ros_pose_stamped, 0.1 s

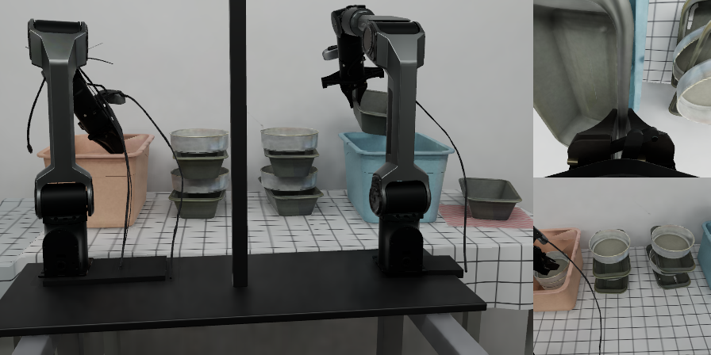R 426 -286 279, 52 -18 -83, 5 98 -18, 9. L 386 286 170, 42 -40 -82, 70 72 1, 19. Camera -1043 -22 414, 98 -3 -22, -3 -100 0
right_pose: {position: {x: 0.4257, y: -0.2863, z: 0.2789}, orientation: {x: 0.001, y: 0.957, z: -0.095, w: 0.274}}
right_gripper: {position: 0.0091}
left_pose: {position: {x: 0.3862, y: 0.2857, z: 0.1703}, orientation: {x: 0.360, y: 0.883, z: -0.111, w: 0.282}}
left_gripper: {position: 0.0192}

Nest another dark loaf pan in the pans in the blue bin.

right_pose: {position: {x: 0.4321, y: -0.3158, z: 0.2268}, orientation: {x: -0.018, y: 0.973, z: -0.069, w: 0.218}}
right_gripper: {position: 0.0000}
left_pose: {position: {x: 0.3912, y: 0.2446, z: 0.2206}, orientation: {x: 0.362, y: 0.884, z: -0.116, w: 0.271}}
left_gripper: {position: 0.0357}
